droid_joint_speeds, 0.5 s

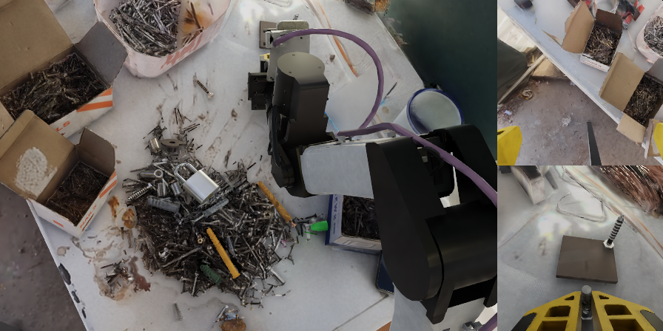R joints 32 127 58 42 16 -3, 474 -72 26, 87 22 -44, 32 -93 18, 6. L joints 13 76 99 -83 6 10, 275 356 328, 51 2 -86, 2 -100 -1, 94. Camera -3 -7 718, 39 -9 -92, 27 -94 21

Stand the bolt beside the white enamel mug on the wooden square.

[0.00, 0.07, 0.02, 0.05, 0.01, 0.06, 0.99, 0.00, 0.00, 0.00, 0.00, 0.00, 0.00, 0.00]
